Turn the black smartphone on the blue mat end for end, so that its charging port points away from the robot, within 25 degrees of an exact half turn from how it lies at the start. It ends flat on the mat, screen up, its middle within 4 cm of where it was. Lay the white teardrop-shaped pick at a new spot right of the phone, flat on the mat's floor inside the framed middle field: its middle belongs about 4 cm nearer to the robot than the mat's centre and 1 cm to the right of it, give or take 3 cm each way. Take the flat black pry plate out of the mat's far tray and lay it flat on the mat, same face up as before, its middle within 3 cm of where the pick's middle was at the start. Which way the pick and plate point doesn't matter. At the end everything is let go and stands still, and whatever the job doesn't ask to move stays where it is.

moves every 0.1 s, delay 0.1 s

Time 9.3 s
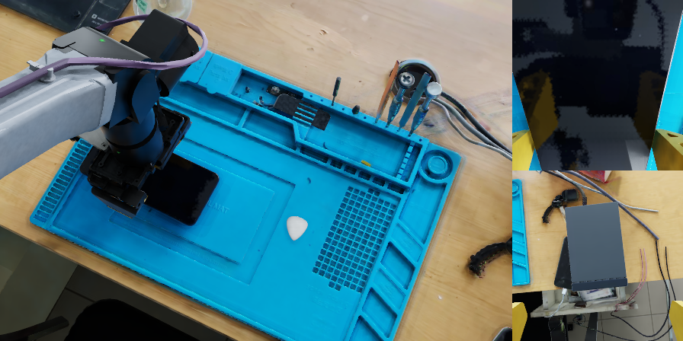C569 R577620242522588542587502451093 L464692322498600498541503591075

L504509500501495497500
L505508500500497497500
L505502501
L505501500
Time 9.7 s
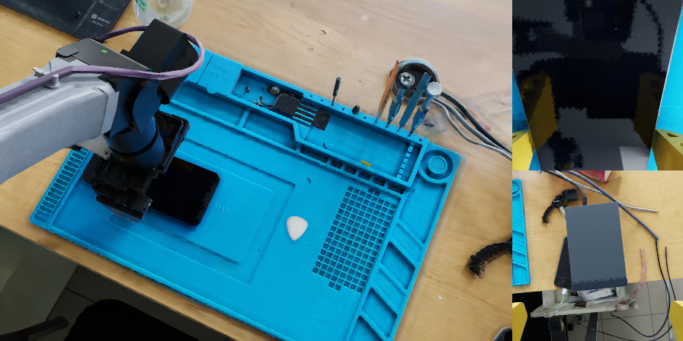C569 R577620242522588542587502451093 L464695321498600498538502592075

L504501500
L504501500
L504501499
L504501499
L504501499
L504501499
L504501499
L504501499
L503501500500499498518
L503501500500499499518
L504501501501499498512
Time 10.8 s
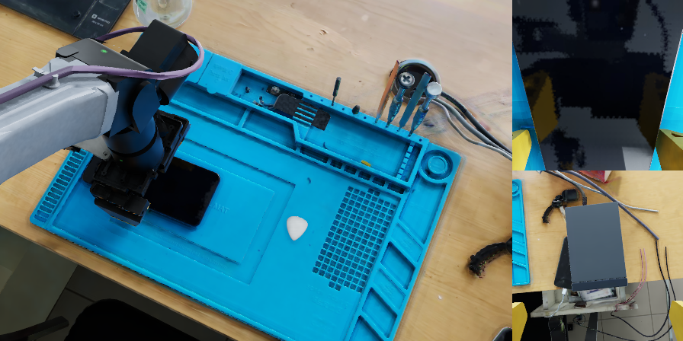C569 R577620242522588542587502451093 L463695320498600497538504592086

L506502506503499497500
L506502506503500497500
L506502507503500497500
L506495507503500497500
L506487507503500497500
L506474507503500497500
L506462507503500497500
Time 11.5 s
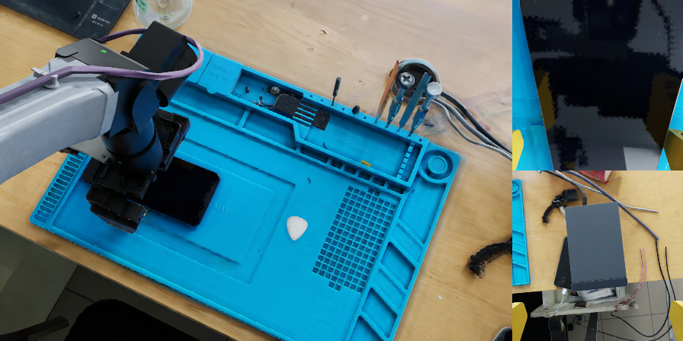C569 R577620242522588542587502451093 L463694320497600496537505593092

L506461507503503497500
L503464501501506498500
L499472495500521499500
L498475494499536500500
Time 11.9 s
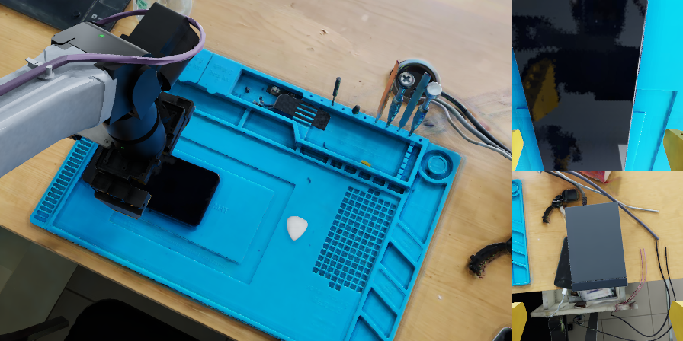C569 R577620242522588542587502451093 L465690323499600499539501592092

L499476496500556499500
L500477497500571499500
L500477498501581498500
L500477498501586498500
